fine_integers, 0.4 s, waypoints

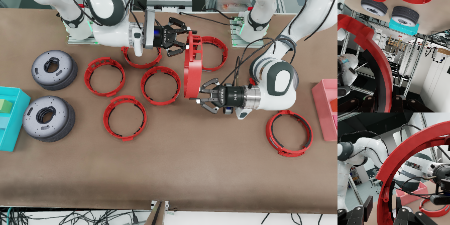R 388 109 450, 4 100 -2, 92 -4 -40, 41. L 582 112 384, -2 -100 1, 95 -2 -31, 21. Camera 881 24 1056, -33 0 -95, -1 100 0
38820,10917,45043,-14129,-8858,-9260,4124,58235,11211,38426,10587,14235,-14534,2134

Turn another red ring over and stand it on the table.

38769,10850,45194,-14197,-8833,-9353,2,58207,11176,38468,10630,14193,-14514,23
